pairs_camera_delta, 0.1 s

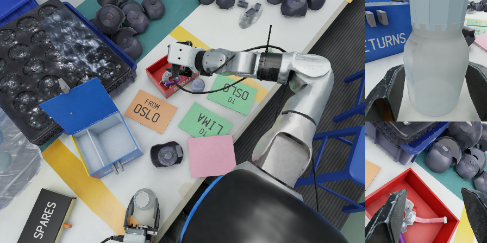R -38 -179 650, -77 -22 59, 17 -97 -15, 55. L -101 213 617, 9 -94 33, 100 9 -3, 55. Camera 690, 0 -31 -95

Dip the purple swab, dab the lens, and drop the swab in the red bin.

R: position x=-1 y=-1 z=-1 rotation rx=+0.1 ry=+0.0 rz=+0.0 grip=+1 | L: position x=+0 y=+0 z=+0 rotation rx=+0.0 ry=+0.0 rz=-0.1 grip=-15
